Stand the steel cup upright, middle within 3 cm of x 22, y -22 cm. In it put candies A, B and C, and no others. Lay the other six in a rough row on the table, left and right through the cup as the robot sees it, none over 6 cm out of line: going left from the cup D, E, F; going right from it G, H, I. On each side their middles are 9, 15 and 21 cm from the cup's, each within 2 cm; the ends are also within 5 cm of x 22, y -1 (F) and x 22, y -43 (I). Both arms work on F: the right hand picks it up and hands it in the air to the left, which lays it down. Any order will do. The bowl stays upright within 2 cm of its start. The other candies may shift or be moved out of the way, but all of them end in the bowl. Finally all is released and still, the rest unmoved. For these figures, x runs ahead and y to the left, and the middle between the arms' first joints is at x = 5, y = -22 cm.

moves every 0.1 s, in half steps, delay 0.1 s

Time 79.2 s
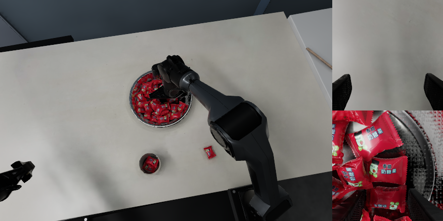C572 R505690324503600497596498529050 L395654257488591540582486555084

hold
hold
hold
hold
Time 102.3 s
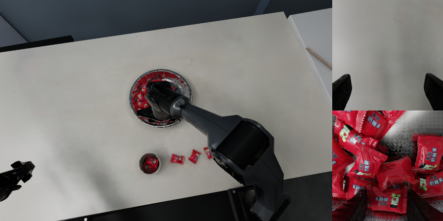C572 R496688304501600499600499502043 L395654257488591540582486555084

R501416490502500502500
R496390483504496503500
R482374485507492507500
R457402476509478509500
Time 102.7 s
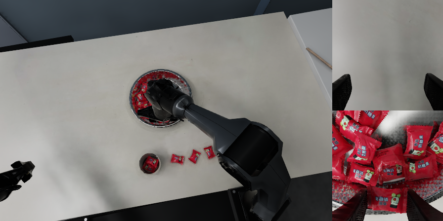C572 R497680301502600498600498503043 L395654257488591540582486555084

R500500500500500500500
R500500500500500500500
R505498507
R495480507503500505500
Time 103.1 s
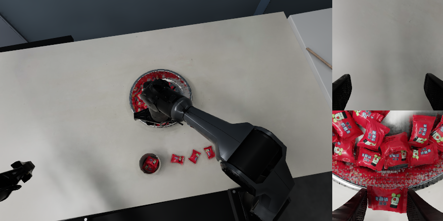C572 R495677298504600497600497506043 L395654257488591540582486555084

R490476511505500507500
R490476511505500507500
R466472495507486509500
R440466479508472511500
R444468480509472509500
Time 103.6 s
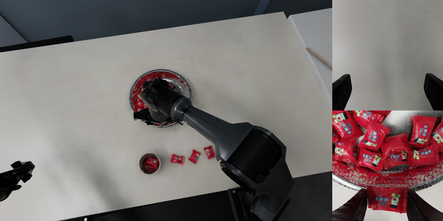C572 R494676298503600497600497509043 L395654257488591540582486555084

R435468473508466511500
R430468468508462511500
R445472478507470509500
R439472473507466509500
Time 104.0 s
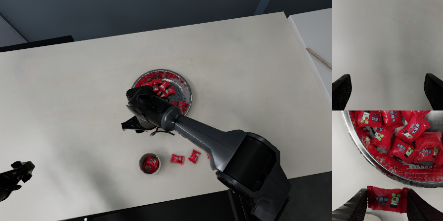C572 R484673293499600500596501527043 L395654257488591540582486555084

R432474466507462509500
R447480474505470507500
R444482466505466507500
R437482459505462507500
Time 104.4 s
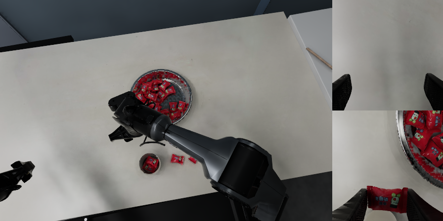C572 R476671289495600503591503542043 L395654257488591540582486555084

R450484469503470507500
R449490458503468507500
R447496448503464505500
R454496457503470505500
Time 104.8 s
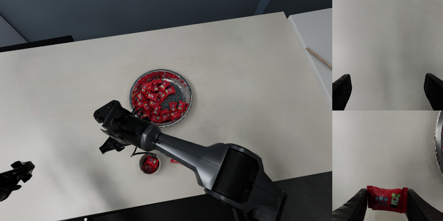C572 R467671282493600503581504558043 L395654257488591540582486555084

R449500448503466505500
R447502444503464505500
R454502451503468505500
R451502447503466505500
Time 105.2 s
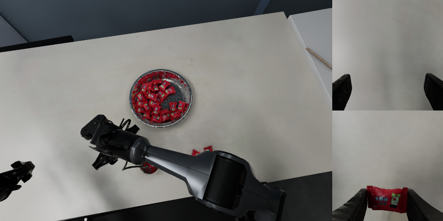C572 R461673275493600503571504570043 L395654257488591540582486555084

R444504442503464507500
R448500452503468507500
R452506451501468506500
R454510455501470504500
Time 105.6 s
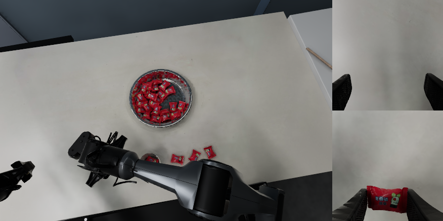C572 R454676264492600502555503583043 L395654257488591540582486555084

R459512460501474504500
R469516473500482500500
R480518483500488500500
R487516490500492498500
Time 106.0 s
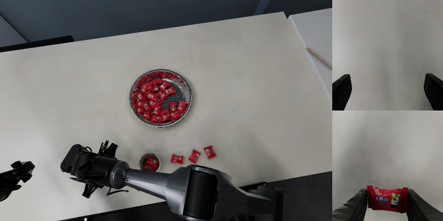C572 R449681258492600501545503589043 L395654257488591540582486555084

R491512495
R490508497
R488504498500496502500
R490504499500496500500
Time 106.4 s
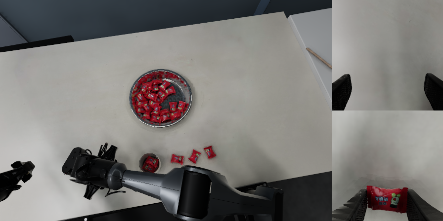C572 R449685258495600500543502590043 L395654257488591540582486555084

R488504498
R490502497
R490496497
R490490499
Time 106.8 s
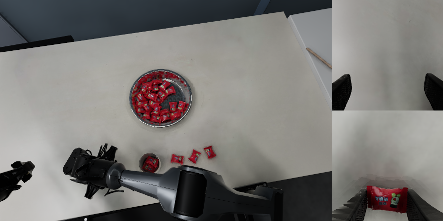C572 R448688258496600500543502590043 L395654257488591540582486555084

R492490499
R492490499
R492488499
R492488499
R492490499
R492490499
R494490501
R496492501
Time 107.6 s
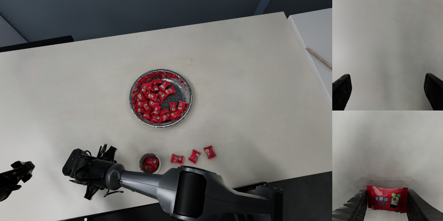C572 R448688257496600500542502591043 L395654257488591540582486555084

R498494502
R498496500
hold
hold
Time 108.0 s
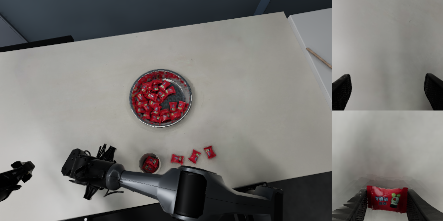C572 R447687257495600500542502591043 L395654257488591540582486555084

hold
hold
R500498500498500498514
R500496500498500498509
R505468505499500504505
